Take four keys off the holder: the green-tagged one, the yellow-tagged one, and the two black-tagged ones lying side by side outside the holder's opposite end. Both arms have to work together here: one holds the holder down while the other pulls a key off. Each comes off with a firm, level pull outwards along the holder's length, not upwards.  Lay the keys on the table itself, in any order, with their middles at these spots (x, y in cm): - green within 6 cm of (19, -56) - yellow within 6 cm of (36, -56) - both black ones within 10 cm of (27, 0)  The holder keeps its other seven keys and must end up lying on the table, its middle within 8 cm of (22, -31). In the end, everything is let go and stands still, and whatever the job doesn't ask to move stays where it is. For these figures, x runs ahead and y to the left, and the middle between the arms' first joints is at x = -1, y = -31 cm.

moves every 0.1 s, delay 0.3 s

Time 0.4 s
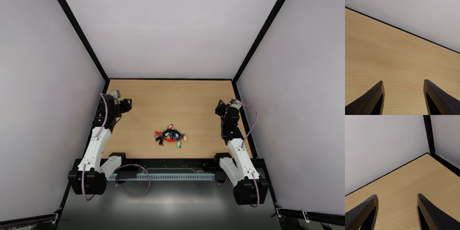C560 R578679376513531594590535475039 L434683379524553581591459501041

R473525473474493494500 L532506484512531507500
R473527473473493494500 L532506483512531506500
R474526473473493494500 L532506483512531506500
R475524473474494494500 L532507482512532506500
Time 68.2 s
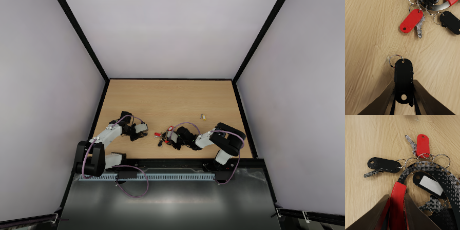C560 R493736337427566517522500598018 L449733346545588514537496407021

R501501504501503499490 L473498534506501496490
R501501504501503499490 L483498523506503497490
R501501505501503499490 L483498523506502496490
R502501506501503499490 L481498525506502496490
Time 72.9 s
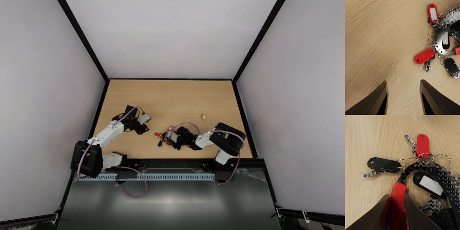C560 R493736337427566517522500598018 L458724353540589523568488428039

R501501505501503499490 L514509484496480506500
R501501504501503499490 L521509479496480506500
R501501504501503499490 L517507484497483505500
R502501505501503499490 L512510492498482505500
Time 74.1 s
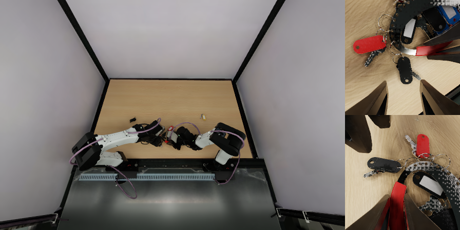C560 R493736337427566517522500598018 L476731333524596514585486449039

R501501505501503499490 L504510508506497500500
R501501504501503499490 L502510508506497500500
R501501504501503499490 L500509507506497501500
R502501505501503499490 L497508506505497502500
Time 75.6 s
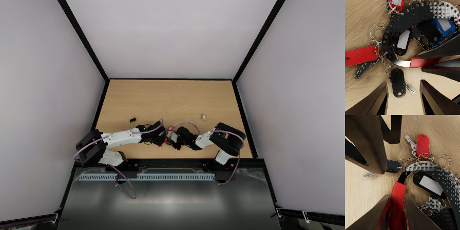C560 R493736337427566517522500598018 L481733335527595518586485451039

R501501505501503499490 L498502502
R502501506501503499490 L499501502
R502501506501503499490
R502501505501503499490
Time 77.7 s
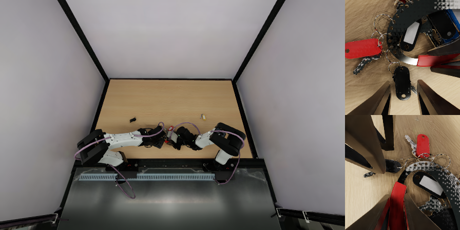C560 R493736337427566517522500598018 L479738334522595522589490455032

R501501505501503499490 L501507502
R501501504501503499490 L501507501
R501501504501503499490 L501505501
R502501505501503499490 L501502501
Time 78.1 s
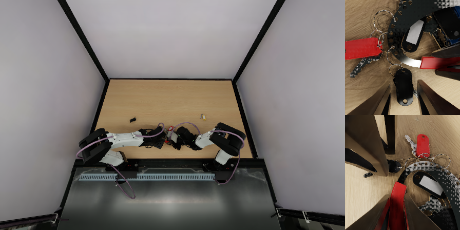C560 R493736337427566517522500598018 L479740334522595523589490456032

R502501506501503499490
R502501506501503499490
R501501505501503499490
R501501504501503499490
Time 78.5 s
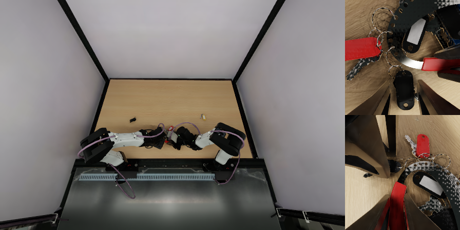C560 R493736337427566517522500598018 L479741334522595523589490456032

R501501504501503499490
R502501505501503499490
R502501506501503499490
R502501506501503499490
R501501505501503499490
R501501504501503499490
R501501505501503499490
R502501505501503499490
R502501506501503499490
R501501505501503499490
R501501505501503499490
R501501504501503499490
R501501505501503499490
R501501505501503499490
R502501506501503499490
R502501505501503499490
R502501505501503499490
R501501504501503499490
R501501505501503499490
R501501505501503499490 L500500500500500500467
R502501506501503499490 L500500500500500500467
R501501505501503499490 L500500500500500500477
R501501505501503499490 L500501499500501500478
R501501504501503499490 L500501499500501500478
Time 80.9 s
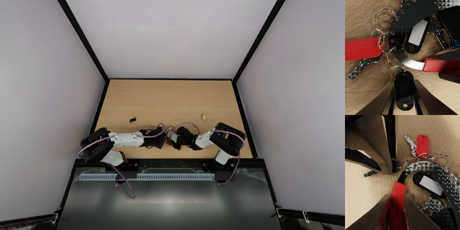C560 R493736337427566517522500598018 L479741335521595524590491456023

R501501505501503499490
R501501505501503499490
R502501505501503499490
R502501505501503499490
R502501505501503499490
R501501505501503499490
R501501505501503499490
R501501505501503499490
R501501505501503499490
R501501505501503499490
R501501505501503499490
R501501505501503499490 L494498500
R501501505501503499490 L488496501
R501501505501503499490 L482495501
R502501505501503499490 L477493500
R502502505501503499490 L470493501
R502502504501502498490 L464495502499500503480
R504504503501502497490 L460496502499499505480
R506507502500502496490 L456498502500499506480
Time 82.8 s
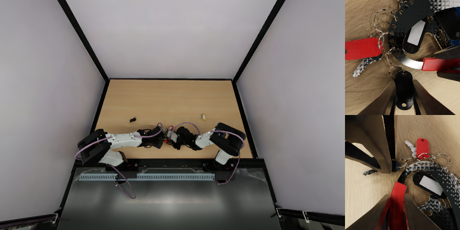C560 R492735337425564518522499597018 L478739335527594523588486455021

R509511500499502495490 L451498501500498509490
R506507499499501497490 L456497500500500507490
L468493499500502504490
L475494497499503503490
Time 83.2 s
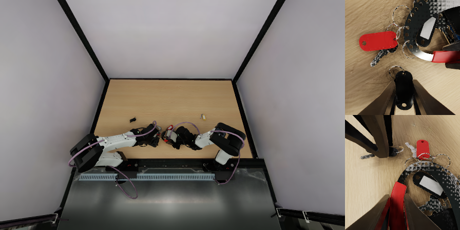C560 R493736338428566519525498597018 L468738336525594523589487457021

L479496495498504502490
L483497494498504502490
L486497494498504501490
L488497494498504501490
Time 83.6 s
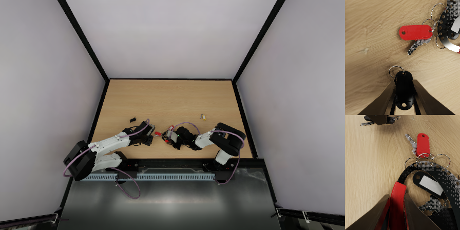C560 R493736338428566519525498597018 L460735338522594526591490459021

L489497494498504500490
L489496495498503500490
L492496495498503499490
L494497495498503499490
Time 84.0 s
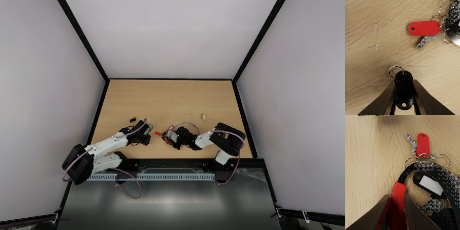C560 R493736338428566519525498597018 L457734338521595525590491458021

L497498495499503499490
L499498495
L499498496
L499498496
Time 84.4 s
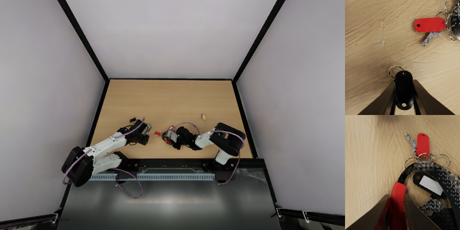C560 R493736338428566519525498597018 L455734338521595524590491457021

L499499496
L499499495
L499499495
L499499495
L499499495
L499499495
L499499496
L499500497
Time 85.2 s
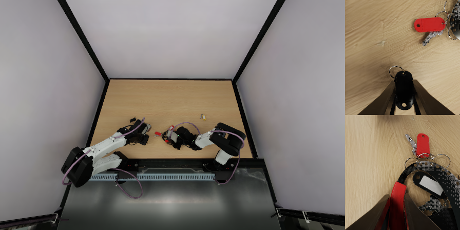C560 R493736338428566519525499597018 L455734338521595524590491457021

L499501498
hold
hold
hold
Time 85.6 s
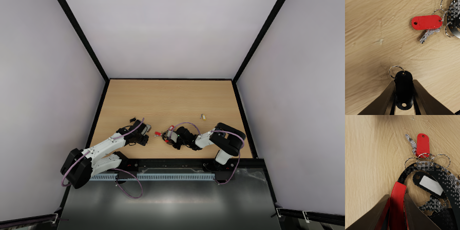C560 R493736338428566519525499597018 L455733337522595524589490455021

hold
hold
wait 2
L492499507500500501490
L483498514501500502490
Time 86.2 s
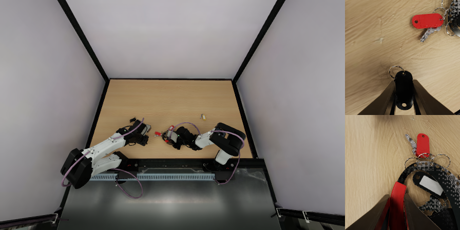C560 R493736338428566519525499597018 L455734337522595523589490455021

L473498522502500504490
L470496527502502505490
L474495526502504505490
L475491530504506504490
L476487534506507503490
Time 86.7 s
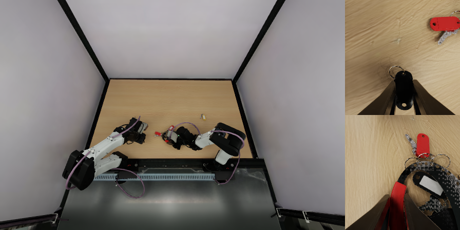C560 R493736338428566519525499597018 L446735341518595524591493460021

L477487534506506503490
L477492535506506504490
L477496536506507504490
L484503532506506503490
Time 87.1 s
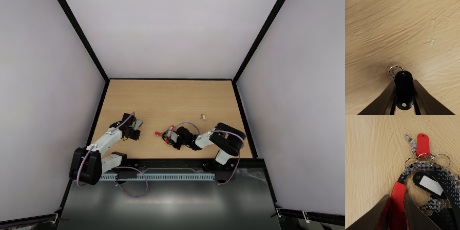C560 R493736338428566519525499597018 L436735348514596524592497461021

L491507529507505501490
L500506524508505500490
L502505520507503499490
L502506514505502499490
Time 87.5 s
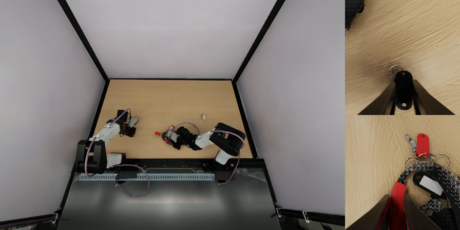C560 R493736338428566519525499597018 L429738353511597522591500458021

L502507509504501499490
L502507507503501499490
L502506507
L502504507
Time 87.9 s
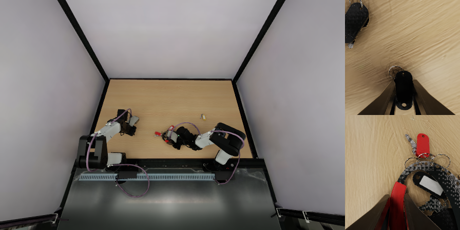C560 R493736338428566519525499597018 L429739356511596526590501456021

L502502507
R500500500500500500514 L502502505501500499526
R500500500500500500510 L502502504501500499526
R500500500500500500509 L502502504501500499523
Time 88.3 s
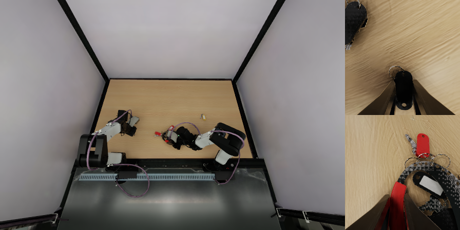C560 R493736338428566519525499597018 L429741357512596527589502455021

L502501504
L502501504
L502501504
L502501504
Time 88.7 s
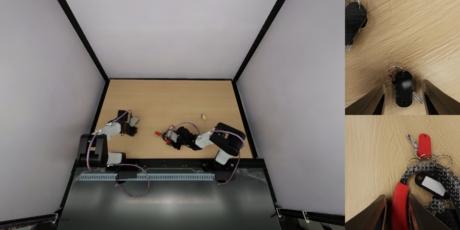C560 R493736337427566519524499597028 L429741357512596527589502455045

R498487502 L502490510
R496473503 L503479515
R498451503 L502460514
R497430505 L500443513
R509423514503499505510 L491435498
R524427520504499507510 L481435483
R537449518502497505507 L479450476497501500500
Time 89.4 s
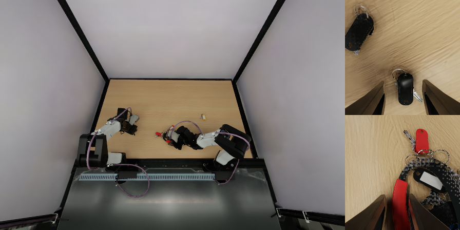C560 R496731337432571518526500597028 L429734360512595528589502455045

R533463511501494504500 L485466476495502500500
R521467506502491505500 L494479480495504500500
R510465505504490507500 L497483485496504499500
R501463505506490509500 L498483492499503499500
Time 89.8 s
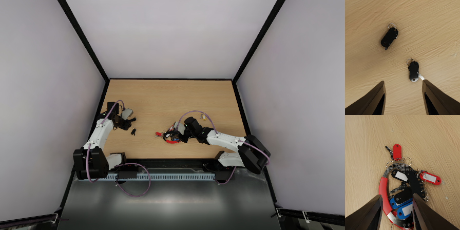C560 R509718345434571524534500594037 L422717358511594532591504458045

R497461506508491510500 L499483498
R495462507509491510500 L501486501
R494462509509492510500 L502488503
R493462510510493510500 L501488504
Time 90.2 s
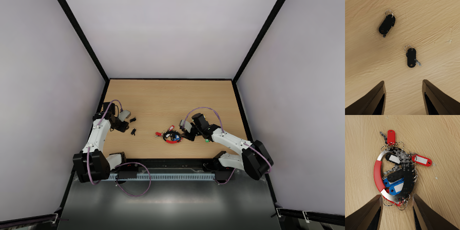C560 R517718345435574519532504595037 L421715353512596527590501456045

R492462510510493510500 L501488505503501500500
R492463510510493510500 L501488505503500500500
R492462511510494510500 L501488505503500500500
R491463511510494510500 L501488505503500500500
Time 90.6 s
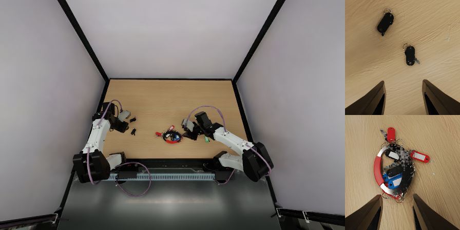C560 R520717345435574517531505595037 L421715352512596525589501455045

R489464510510494510500 L501488505503500500500
R487465509510494510500 L501488506503500500500
R486466509511494510500 L501488505
R485466509511494510500 L501489505
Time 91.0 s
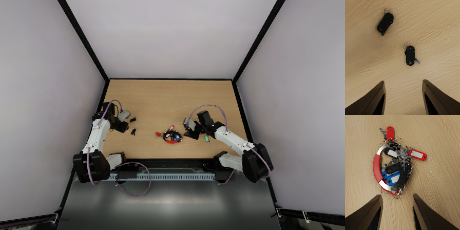C560 R522715346435574516530505595037 L421715352512596526589501455045

R485466510511495510500 L501491503
R485466510511495510500 L501492503
R485466511511495510500 L501492504
R485466511511495510500 L501492504
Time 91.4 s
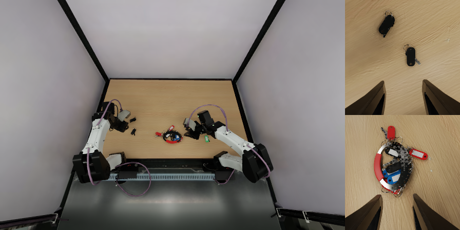C560 R522715346435574516529505596037 L421714353512596526589501455045

R485466511511495510500 L501492504
R485466511511496511500 L501492504
R485466511511496511500 L501492504
R486470510510496509500 L500492504
R488475509508497508500 L500493504
R489476510508497507500 L500496502
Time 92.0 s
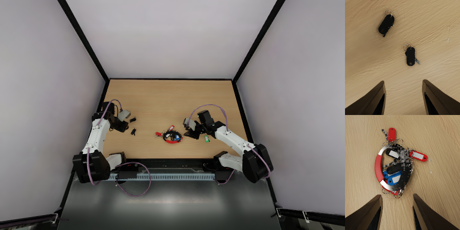C560 R521713346433573516528504596037 L421714353512596526589501455045

R489477509508497507500 L501498500
R489478509508497507500 L501498500
R489479508507497507500 L501498500
R489479508507497507500 L501498500
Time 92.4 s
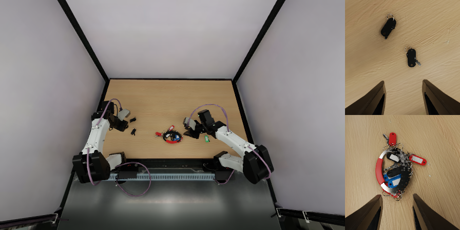C560 R521712346433572517528504596037 L421713354512595528589502455045

R490479508507497507500 L501498501
R490479508508497507500
R490479509508497507500
R490479508508497507500
R490479508508497507500
R490479508508497507500
R490479509508497506500
R490479509508497506500
R490480508507498506500
R491483507506498506500
R492484506506498505500
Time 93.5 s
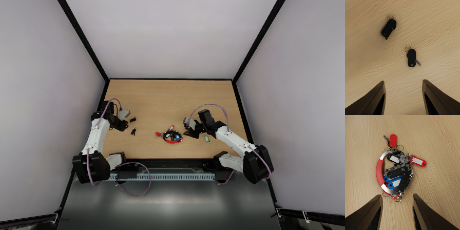C560 R520711347432571517527503596037 L421712354512595528590502455045

R492484506506498505500
R493485506506499505500
R493485506506499505500
R493485506506498505500
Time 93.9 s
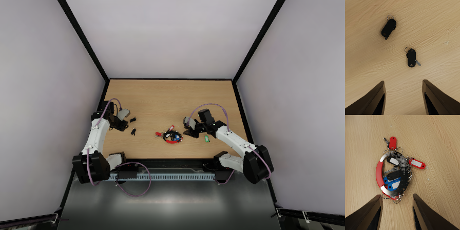C560 R520711347431570517526503596037 L421712354512595528590502456045

R493486506505498505500
R493487506505499504500
R493487506505499504500
R493487506505499504500
R493487506505499504500
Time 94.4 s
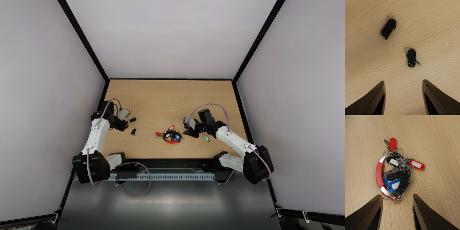C560 R520710347431570517526502596037 L421712354512595528590502456045

R493487506505499504500
R493487506505499504500
R494487506505499504500
R494487506505499504500
R494488506504499504500
R494488505504499504500
R494488505504499504500
R494488504504499503500
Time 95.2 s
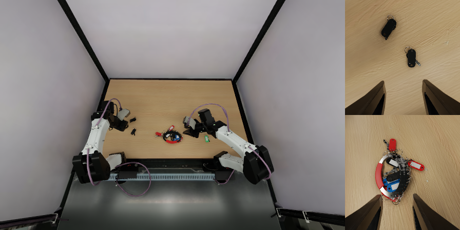C560 R520710347430569518526501597037 L421712354512595528590502456045

R494489504504499503500
R495489504504499503500
R495489505503499503500
R495489505504499503500
R495489504503499503500
R495491503503499503500
R495491503503499503500
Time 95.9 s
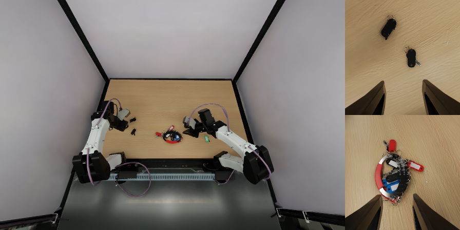C560 R520709348430569518526501597037 L421712354512595528590502456045

R495491503503499503500
R496491504503499503500
R496491504503499503500
R495491503503499503500
R495491503503499503500
R495491503503499503500
R496491503503499503500
R495491503503499503500
R495491503503499503500
R495491503503499503500
R495491503503499503500
R496491503503499503500
R496491503503499503500
R496492503503499503500
R496492503503499502500
R496492502503499502500
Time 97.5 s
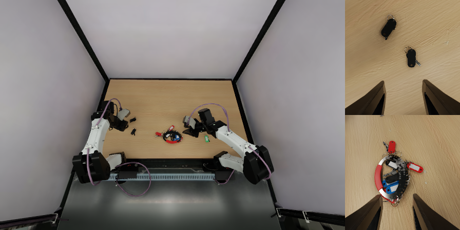C560 R519709348429568518526501597037 L421712354512595528590502456045

R497492502502499502500
R497492503502500502500
R497493503502500502500
R497493502502499502500
R497493502502499502500
R497493502502499502500
R496493502502499502500
R497493502502499502500
R497493502502499502500
R497493502502499502500
R496493502502499502500
R497493502502499502500
R497494502
R498495502
R497495501
R497495501
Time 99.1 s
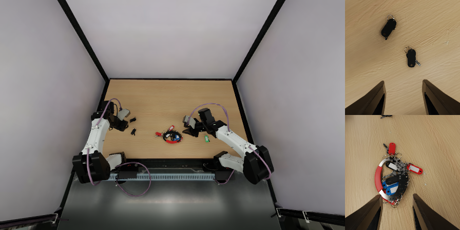C560 R519708348429568519526500597037 L421712354512595528590502456045

R497495501
R498495502
R498495502
R498495502
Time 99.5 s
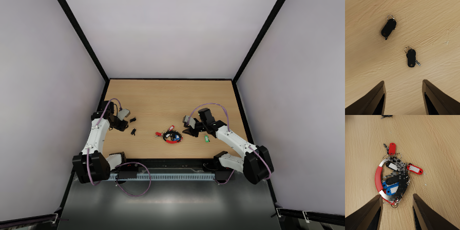C560 R519708348429568519525500597037 L421712354512595528590502456045

R498496502
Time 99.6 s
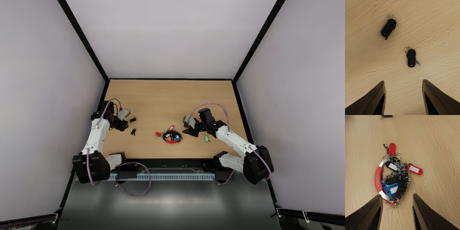C560 R519708348429568519525500597037 L421712354512595528590502456045

done
